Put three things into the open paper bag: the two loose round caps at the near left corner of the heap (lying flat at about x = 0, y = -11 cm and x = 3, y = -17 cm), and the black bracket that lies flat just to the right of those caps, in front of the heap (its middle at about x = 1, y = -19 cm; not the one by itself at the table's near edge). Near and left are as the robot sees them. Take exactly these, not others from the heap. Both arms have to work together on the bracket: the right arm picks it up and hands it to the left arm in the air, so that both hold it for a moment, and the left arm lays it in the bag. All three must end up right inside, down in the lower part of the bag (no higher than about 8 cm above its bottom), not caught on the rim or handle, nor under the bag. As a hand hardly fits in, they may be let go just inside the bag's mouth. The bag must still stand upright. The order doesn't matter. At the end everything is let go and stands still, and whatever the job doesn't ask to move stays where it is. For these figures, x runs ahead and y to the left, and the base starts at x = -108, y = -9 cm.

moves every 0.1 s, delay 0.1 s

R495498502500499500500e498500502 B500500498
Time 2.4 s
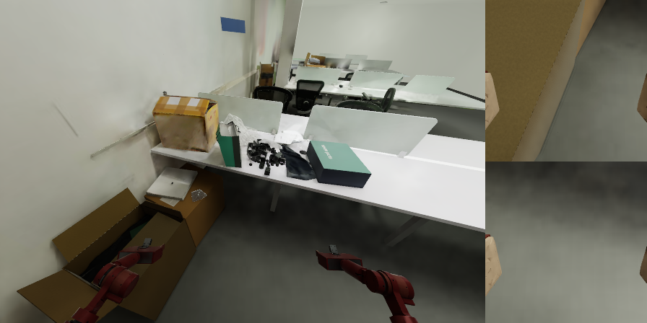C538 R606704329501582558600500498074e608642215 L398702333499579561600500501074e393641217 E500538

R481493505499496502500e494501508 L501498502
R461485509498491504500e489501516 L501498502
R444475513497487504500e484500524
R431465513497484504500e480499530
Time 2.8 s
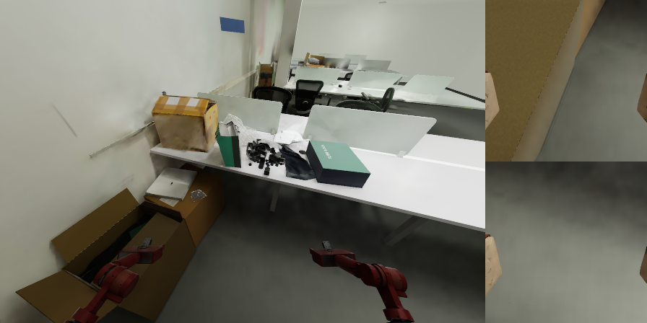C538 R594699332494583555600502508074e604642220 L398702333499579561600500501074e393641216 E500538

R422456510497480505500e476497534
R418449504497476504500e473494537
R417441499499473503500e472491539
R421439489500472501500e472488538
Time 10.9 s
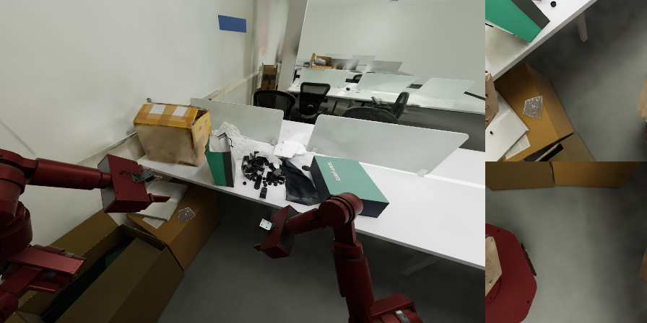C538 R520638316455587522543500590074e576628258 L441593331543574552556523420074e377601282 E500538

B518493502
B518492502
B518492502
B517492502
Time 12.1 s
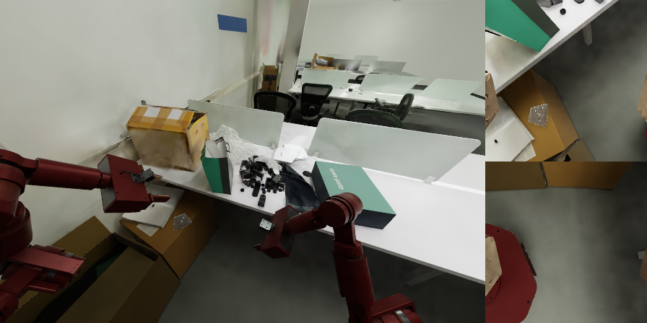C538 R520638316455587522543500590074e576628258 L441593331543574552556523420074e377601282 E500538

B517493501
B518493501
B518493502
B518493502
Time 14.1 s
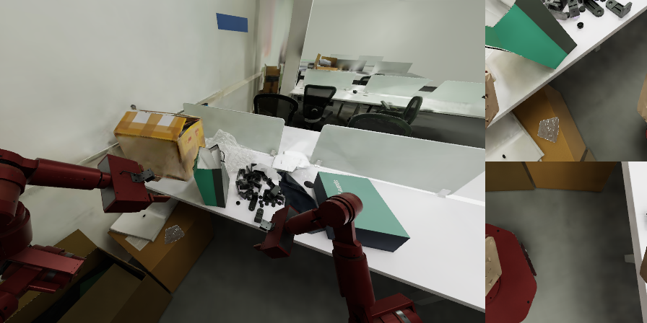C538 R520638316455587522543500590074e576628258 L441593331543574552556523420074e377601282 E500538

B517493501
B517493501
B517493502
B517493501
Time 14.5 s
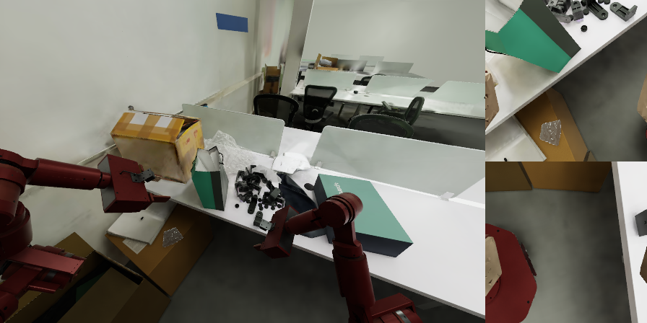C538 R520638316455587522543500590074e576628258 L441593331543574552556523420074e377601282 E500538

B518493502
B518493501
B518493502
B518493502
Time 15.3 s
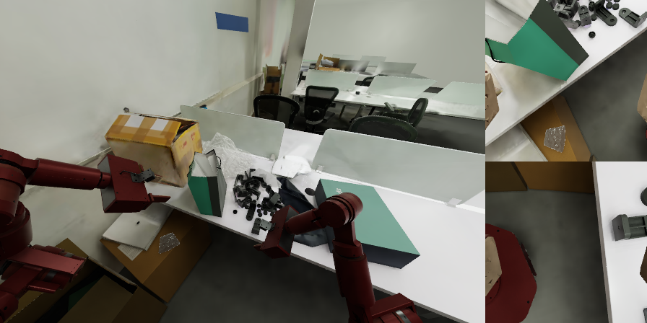C538 R520638316455587522543500590074e576628258 L441593331543574552556523420074e377601282 E500538

B518492502
B518492502
B518492502
B518493501
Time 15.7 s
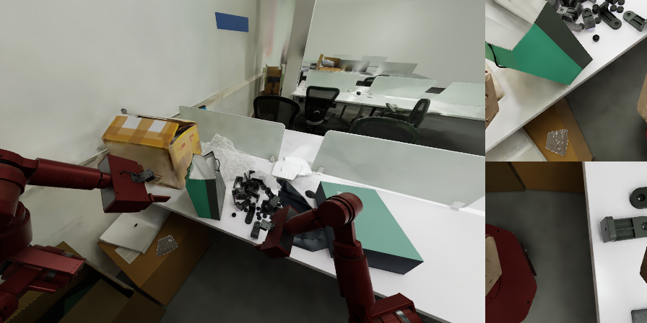C538 R520638316455587522543500590074e576628258 L441593331543574552556523420074e377601282 E500538

B517493501
B517493501
B517493502
B518493502
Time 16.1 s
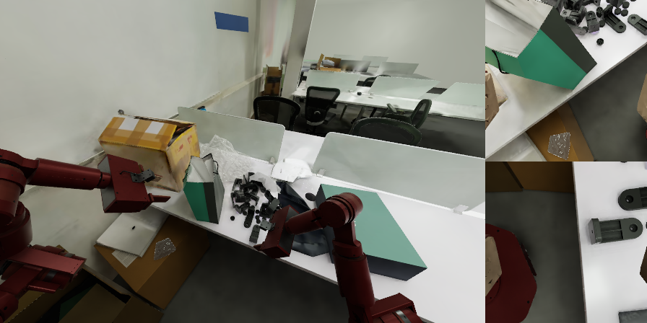C538 R520638316455587522543500590074e576628258 L441593331543574552556523420074e377601282 E500538

B518493502
B518493502
B518493502
B517493501
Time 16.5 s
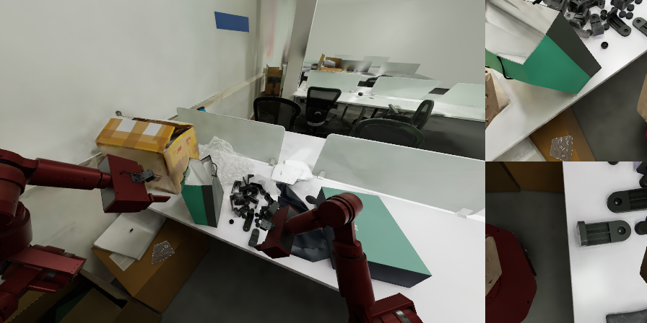C538 R520638316455587522543500590074e576628258 L441593331543574552556523420074e377601282 E500538

B517493501
B517493501
B517493502
B518493502
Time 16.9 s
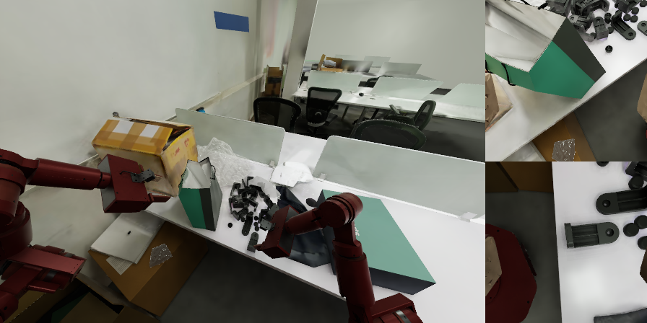C538 R520638316455587522543500590074e576628258 L441593331543574552556523420074e377601282 E500538

B518493502
B518493502
B518493501
B517493501
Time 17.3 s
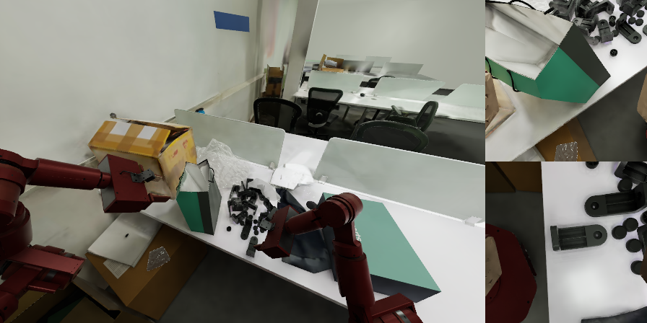C538 R520638316455587522543500590074e576628258 L441593331543574552556523420074e377601282 E500538

B517492501
B517492502
B517493502
B518493502
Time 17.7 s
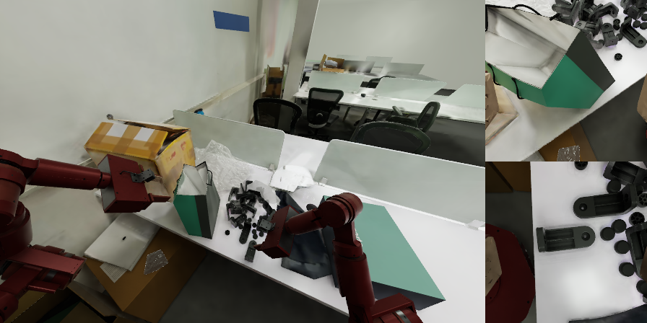C538 R520638316455587522543500590074e576628258 L441593331543574552556523420074e377601282 E500538

B518493502
B518493501
B518493501
B517493501
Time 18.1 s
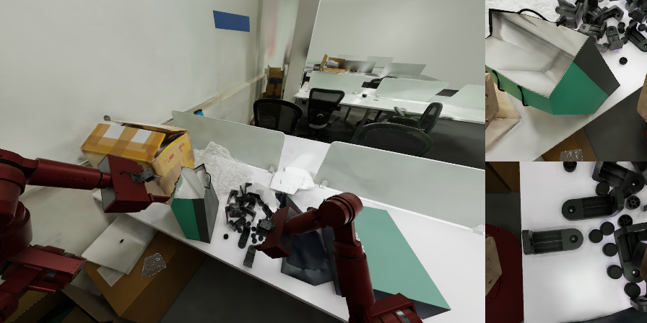C538 R520638316455587522543500590074e576628258 L441593331543574552556523420074e377601282 E500538

B517493502
B517493502
B517493502
B518493502
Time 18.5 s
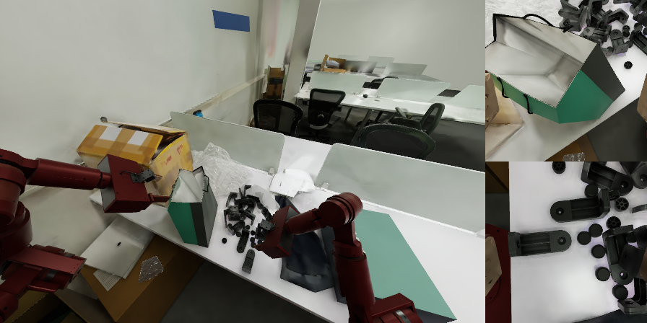C538 R520638316455587522543500590074e576628258 L441593331543574552556523420074e377601282 E500538

B518492501
B518492501
B518492502
B517493502
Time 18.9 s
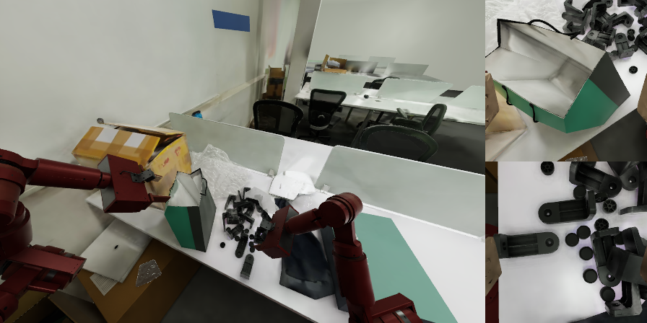C538 R520638316455587522543500590074e576628258 L441593331543574552556523420074e377601282 E500538

B517493502
B517493501
B517493501
B513495501
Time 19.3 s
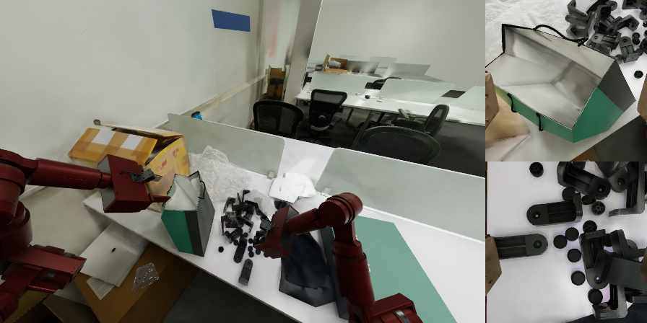C538 R520638316455587522543500590074e575628258 L441593331543574552556523420074e377601282 E500538

B508496501
hold
hold
hold
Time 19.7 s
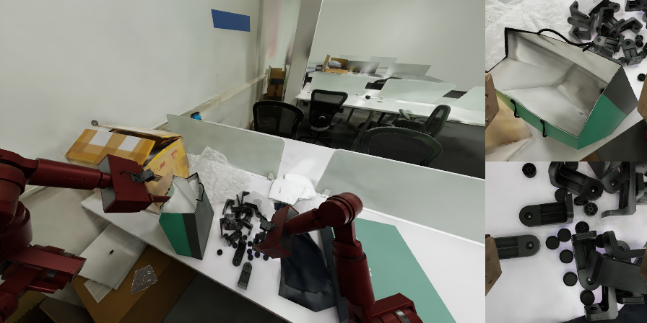C538 R520638316455587522543500590074e575628258 L441593331543574552556523420074e377601282 E500538

hold
R497503502500499499500e497499501
R489512509499499498500e490496501
R481523514497498496500e482493501
R476532513497496494500e477491500
R475534510497494493500e477491499
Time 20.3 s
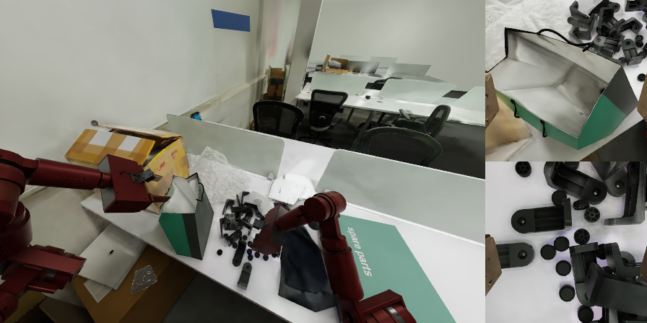C538 R514646320458589518541500591074e570626258 L441593331543574552556523420074e377601282 E500538

R479529505498494494500e480491499
R486518502499496496500e488495499
R494507500e495498500
hold
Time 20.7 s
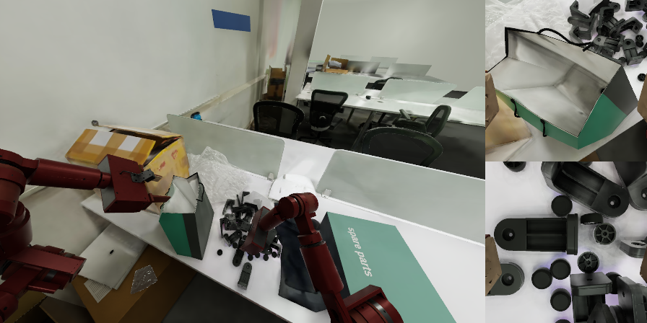C538 R507656322464592513534500594074e563623258 L441593331543574552556523420074e377601282 E500538

hold
hold
hold
R499505501500501500478
R498511502500501500478
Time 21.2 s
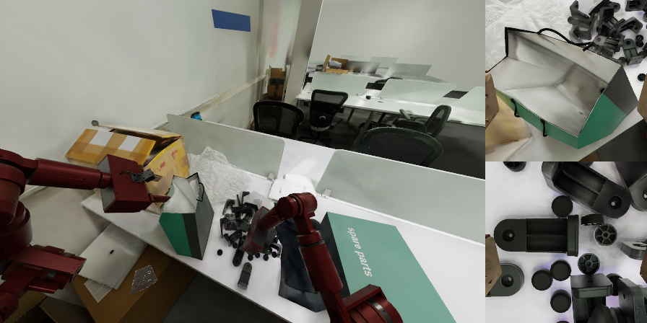C538 R507656322464592513534500594067e563623258 L441593331543574552556523420074e377601282 E500538

R497513502500501500472
R497512502500501500477
R497512502500501500486e508503503
R497512502500500500491e509503504
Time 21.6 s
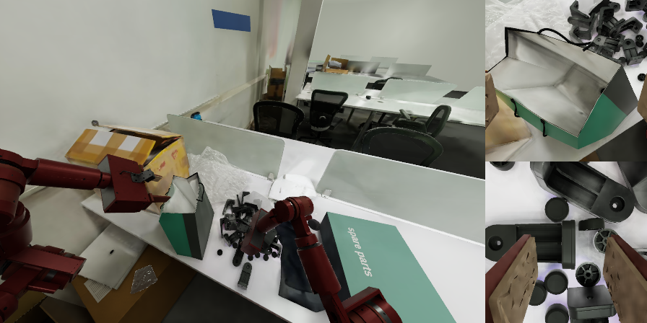C538 R505661323464592514535500594031e563624257 L441593331543574552556523420074e377601282 E500538

R497512502
R496512502
R496510501
R497507501
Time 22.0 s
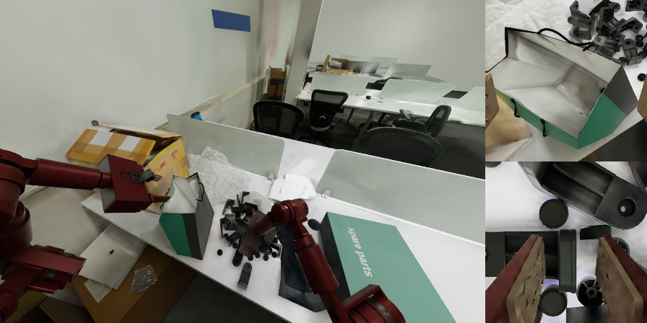C538 R504666324465592514535499594025e565624257 L441593331543574552556523420074e377601282 E500538

R497506501
R498505501
R499502500e506501503
Re506501503
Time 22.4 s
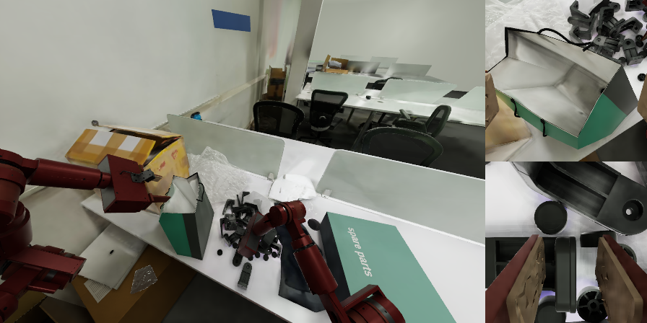C538 R502669324464592514535500594025e565625257 L441593331543574552556523420074e377601282 E500538

R500500500500500500475
R500500500500501500475
R500500500500500500493
R500501500500500500493
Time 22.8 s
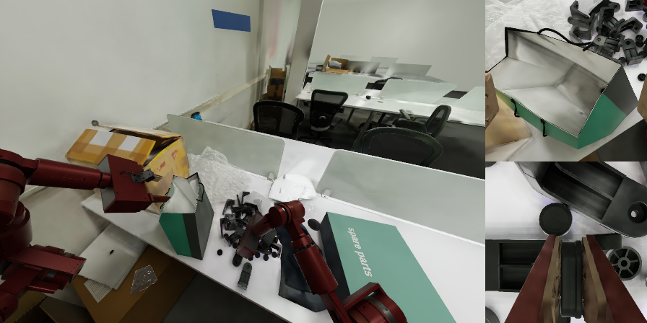C538 R502669324464592514535500594009e566625258 L441593331543574552556523420074e377601282 E500538

R500500500500500500493
R500494500
R500488500
R500492500
R500492501
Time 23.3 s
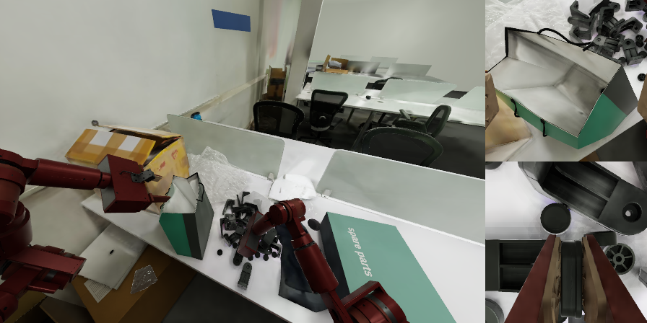C538 R503667324465593514535499594009e566624259 L441593331543574552556523420074e377601282 E500538

R500488500
R500492500
R500492500
R500488500
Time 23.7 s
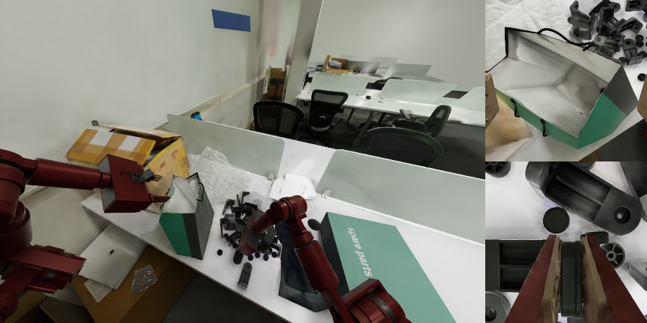C538 R503663324465593514535499594009e565623260 L441593331543574552556523420074e377601282 E500538

R499493500
R500493500e504498505
R500488500e504497507
R500492501
